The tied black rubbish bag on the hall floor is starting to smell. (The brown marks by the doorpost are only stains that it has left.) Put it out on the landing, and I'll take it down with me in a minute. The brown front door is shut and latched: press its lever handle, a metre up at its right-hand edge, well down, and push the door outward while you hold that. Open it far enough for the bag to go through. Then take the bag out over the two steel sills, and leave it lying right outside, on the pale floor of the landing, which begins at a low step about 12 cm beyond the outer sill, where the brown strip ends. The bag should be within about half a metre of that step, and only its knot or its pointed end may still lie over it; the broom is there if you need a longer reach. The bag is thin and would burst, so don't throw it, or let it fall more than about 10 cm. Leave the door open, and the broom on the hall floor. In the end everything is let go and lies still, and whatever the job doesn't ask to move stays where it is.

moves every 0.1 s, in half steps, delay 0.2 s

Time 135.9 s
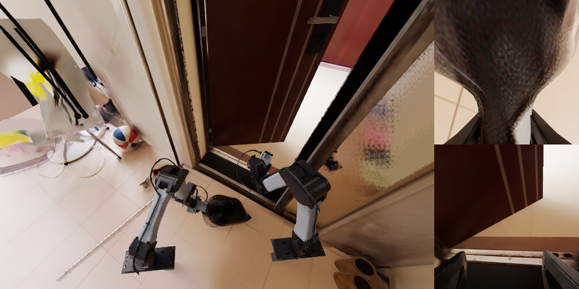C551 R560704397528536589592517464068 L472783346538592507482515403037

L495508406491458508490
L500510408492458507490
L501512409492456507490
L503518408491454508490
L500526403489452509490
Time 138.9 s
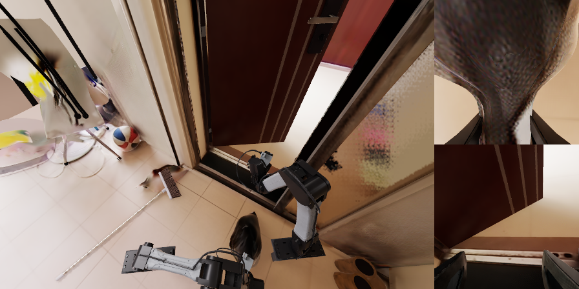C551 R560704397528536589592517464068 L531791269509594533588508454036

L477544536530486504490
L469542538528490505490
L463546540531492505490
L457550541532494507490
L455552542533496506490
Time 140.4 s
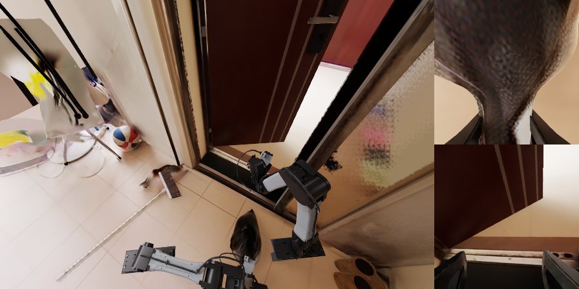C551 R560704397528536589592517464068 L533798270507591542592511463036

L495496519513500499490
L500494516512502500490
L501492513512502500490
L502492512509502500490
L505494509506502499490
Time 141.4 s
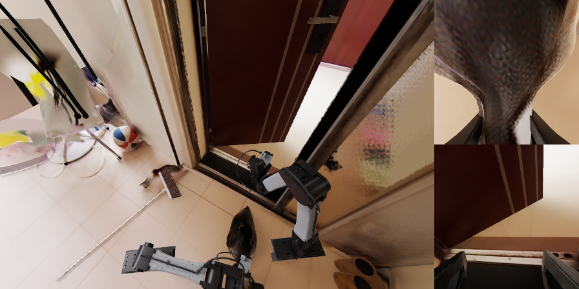C551 R560704397528536589592517464068 L529800274504587549593515465036

L503498498
L503498498
L503498498
L503500498
L503500498
L503500498
L503500498499502498524
L503500498499500498524
L501500497498500501520
L500504491494500501500
L500504488493500500500
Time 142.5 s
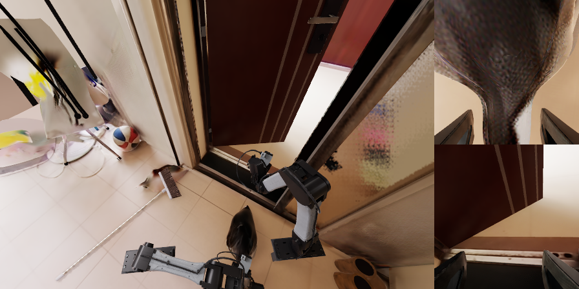C551 R560704397528536589592517464068 L530799275505585552592516465059

L496506489492498502500
L493480476492498502500
L494452462494498501500
L495446464
L507428457495500496509
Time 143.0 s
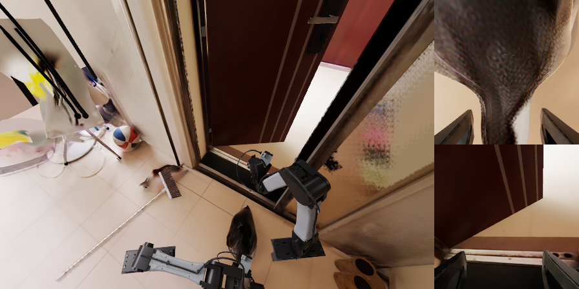C551 R560704397528536589592517464068 L529799274504586551592517464059

L506418458496498493509
L495412459496498498505
L485414486497504495500
L473420513497510495500
L467436528498512497500
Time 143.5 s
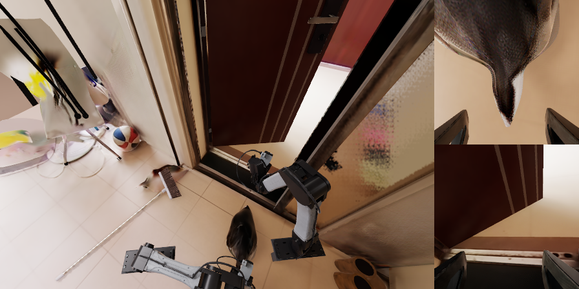C551 R560704397528536589592517464068 L529786267506586550591516462067

L463448544500516500505
L461454561502518499505
L455452574503522501500
L465460557504520502500
L466460554504522502500
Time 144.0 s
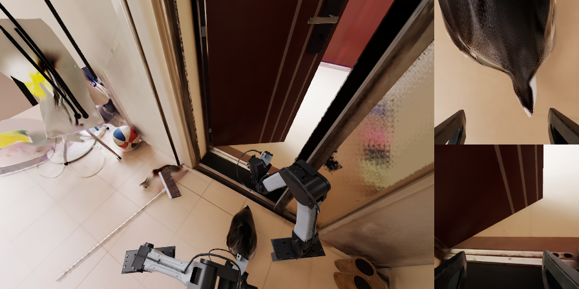C551 R560704397528536589592517464068 L522775274515587548589509455072

L465458557503524501500
L455452570503524501500
L464464553502520503500
L463466549500524504505
L462464550499526503505
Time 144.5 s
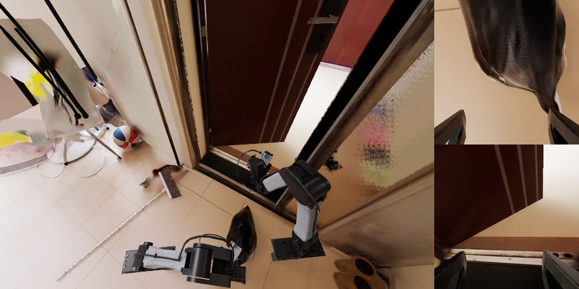C551 R560704397528536589592517464068 L516768286524585547583507445072

L456458560499528503500
L466468545499522503500
R494502481497496495500 L466472542499528503500
R485506462494494490500 L462470547498532501500
R481508446491492484500 L455464558498534501500
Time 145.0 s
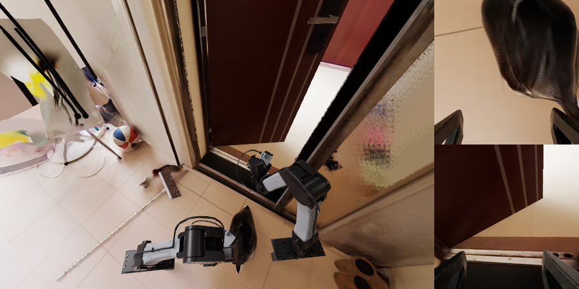C551 R560704397528536589592517464068 L510761298531584545577506436076

R485504458494494485500 L467474539498528504500
R486504448494496481500 L473476534498534501500
R483508434490494474500 L473472538498540497500
R477508419488492470500 L465468552497542495500
R488500442494496478500 L476476530496536498500
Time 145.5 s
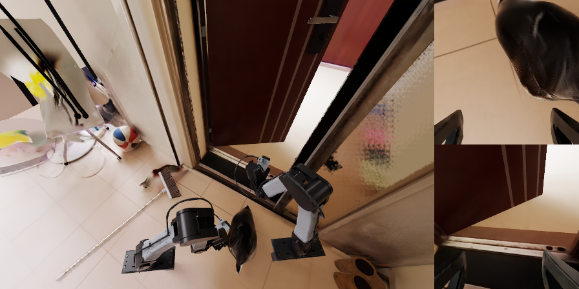C551 R556707387526539588595509469068 L503756310539583541568505426076

R491500443494498478500 L483474526497540495505
R490506434492496474500 L483470531498544492505
R482506420491494473500 L473462550499546489500
R489500444497498483500 L486468529499540489500
R490496446500500484500 L489468520499544489500
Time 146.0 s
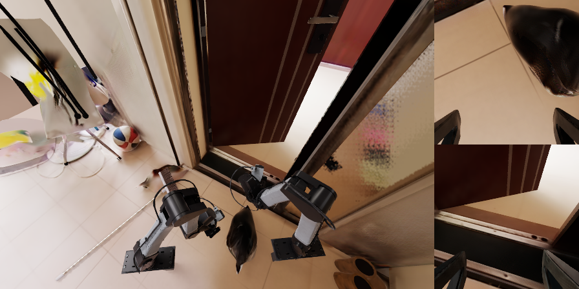C551 R550710373526543586597489477068 L496751323546582534556503417081

R489500437496498481500 L489464525498546488500
R480502424495494480500 L486454547500546484500
R481492451504498491500 L505454541505538481500
R477488456506500494500 L508448530506542478500
R472488447503500489500 L496448521502542480500
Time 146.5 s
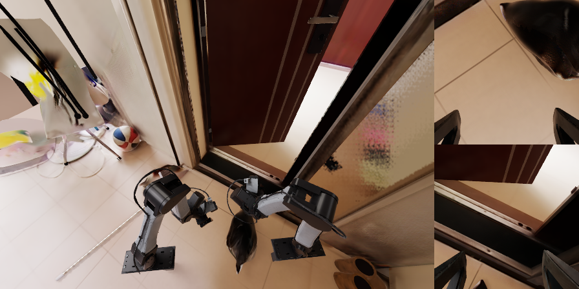C551 R547714357527547584594469487068 L489748332552583522540499408081

R461492435500496488500 L487438533506544478500
R464492461507500500500 L501442530510536478500
R466502457506500499500 L501440527512538477505
R471508445501498490500 L494440522506540478505
R461512432499494487500 L484432532508542477500
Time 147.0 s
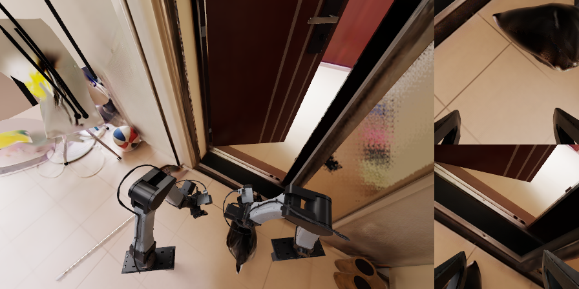C551 R543714345529548583590457494068 L484742337559580510522496402082

R465510455 L498438533514534476500
R468520452500498500500 L499436535517536474500
R473528441496496493500 L490436527512536477500
R471538425493492488500 L481432536511538475500
R476532447495496496500 L492444534517530477500
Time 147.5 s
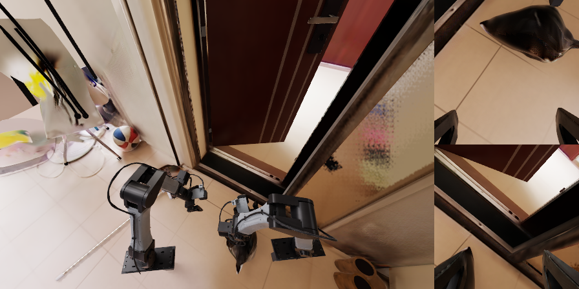C551 R539715333530546583584445500068 L479735340564577495502492400085

R479534447495498496500 L496454530517530477500
R481536439493496488500 L493462516507528480500
R478546425491492484500 L487462521505528481500
R484538444492496491500 L493474520508520482500
R487536445493498488500 L501486511507512484500
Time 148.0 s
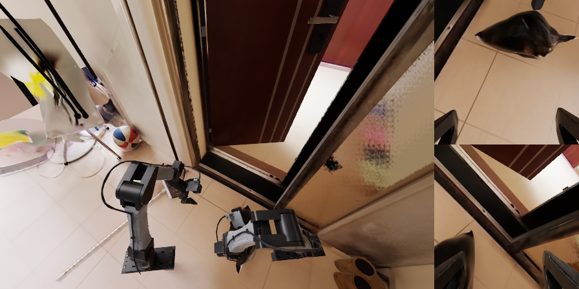C551 R534721320529547583578438508068 L474725346567573485484494401085

R485538437493496483500 L509494500502506487500
R481546423491492480500 L509496495498502488500
R490538441492494486500 L509496495496500489500
R492538445494496485500 L509496495496500489500
R490538439494494481500 L507498496495500491500
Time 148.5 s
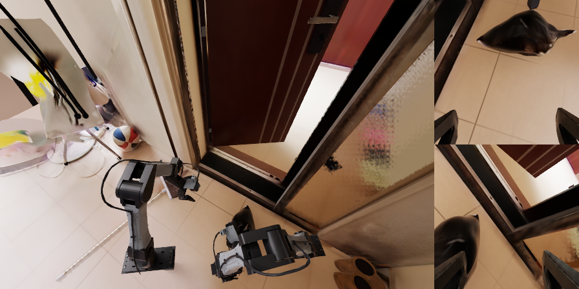C551 R530727307528549582571432517068 L473723348568572484477500403085

R487546425492492477500 L503498498496498493500
R493536444493494483500
R495538443492496482500
R493540439492494477500
R489548424492490474500
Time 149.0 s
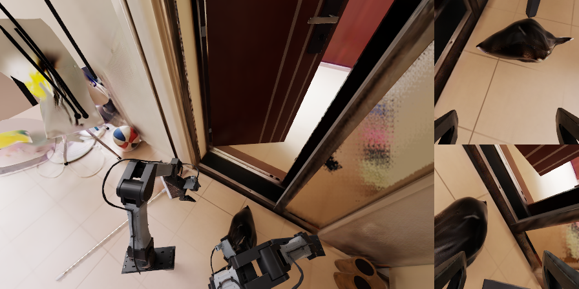C551 R527733294528551581564427524068 L474722347571568482477499403085

R498538444494492478500
R498540444493492479500
R496540440493492476500
R491548427491488473500
R499540445494490478500
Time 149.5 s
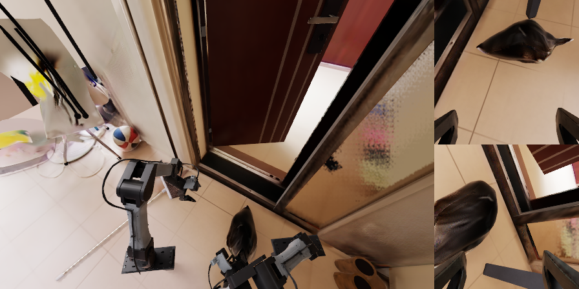C551 R523739282528553580556423531068 L474722347571568482477499403085

R503548450493490476500
R503556450494490473500
R503562450494490473500
R516574459494490473500
R522582469495490475500
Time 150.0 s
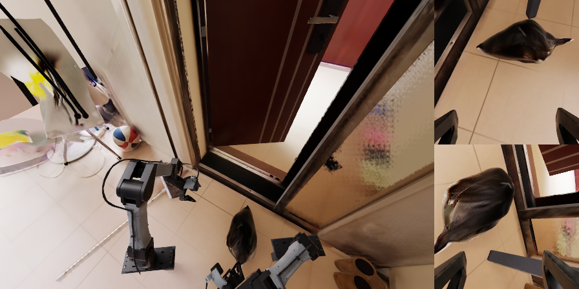C551 R520747269528554579545420539068 L474722347571568482477499403085

R524578482498490476500
R526584485498490476500
R525590483497488479500
R524584486496490481500
R527584487498490480500
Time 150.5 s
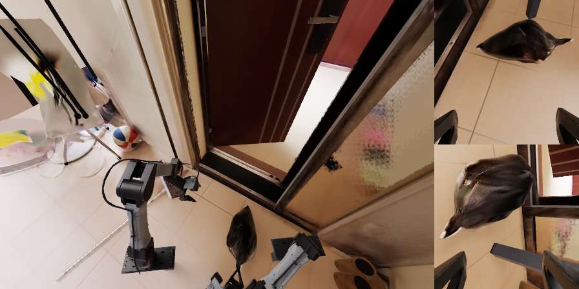C551 R522761263530554579533417544068 L474722347571568482477499403085

R524578489498490480500
R525572491499490482500
R528560496499492482500
R523540501501494486500
R522534501501496486500
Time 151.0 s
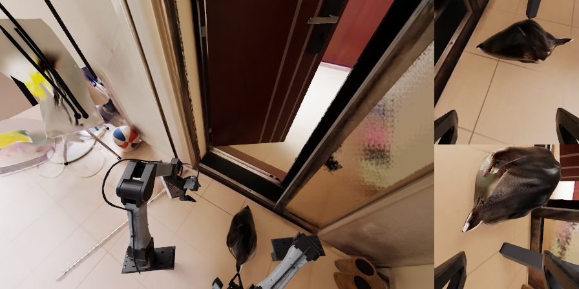C551 R523776259529554579525416549068 L474722347571568482477499403085

R520534502502496487500
R523536503502496487500
R526534506504494486500
R524532505502494487500
R523530503502496487500
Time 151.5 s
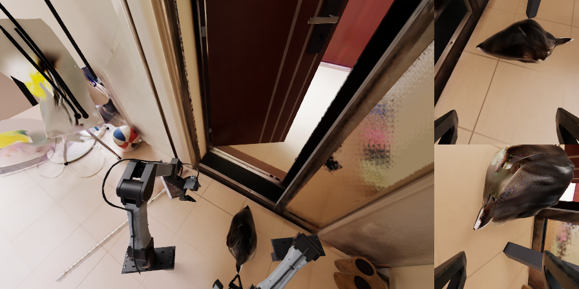C551 R524781258529555578522416551068 L474722347571568482477499403085

R522530506502496487500
R522528506503496489500
R523522508503496489500
R523516508504498491500
R521514509504498491500
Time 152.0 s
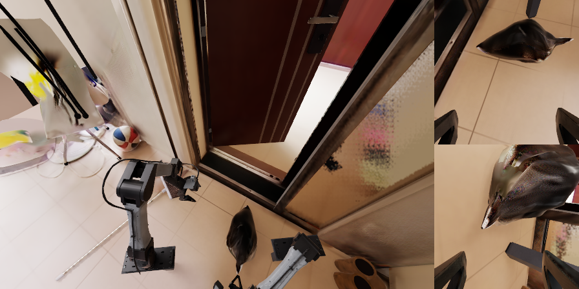C551 R525784257529555578519417552068 L474722347571568482477499403085

R519514510504498491500
R519514510505498493500
R519514510505498493500
R518512508505498493500
R509506504
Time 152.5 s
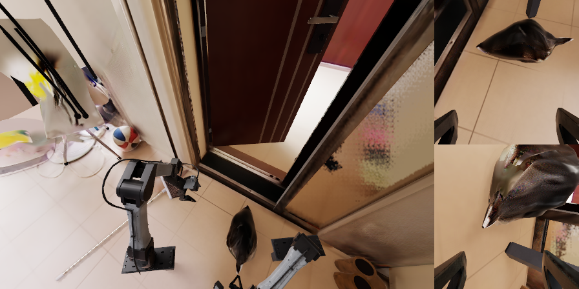C551 R526785257530554579518416551068 L474722347571568482477499403085

hold
hold
hold
hold
hold
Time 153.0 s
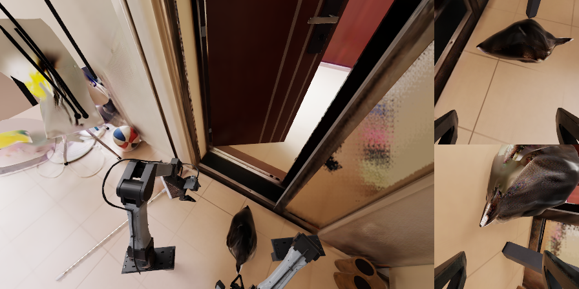C551 R527786258531552580515415550068 L474722347571568482477499403085

hold
R501524518500494500500
R504550535500490500500
R505546536502490499500
R514544557506488494500
R510548566505488497500
R505536557505490497500
R511532563507492496495
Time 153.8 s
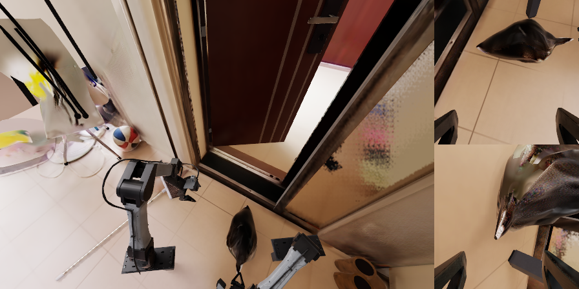C551 R528795261526555580513416553068 L474722347571568482477499403085

R511534560506492499495
R511530560506494499500
R514524561507496496500
R511514547505496497500
R506508535
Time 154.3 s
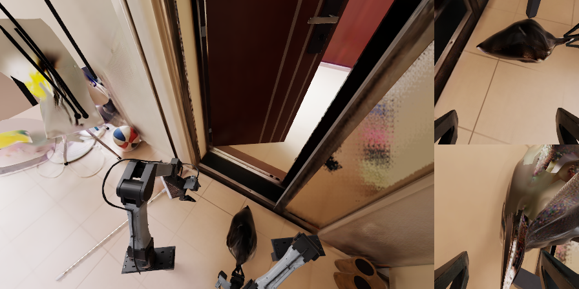C551 R530802270524554580512416553064 L474722347571568482477499403085

R504502523504496500460
R501500518504498500460
R501498518504498500460
R501504511501500502474
R502506512501500502475
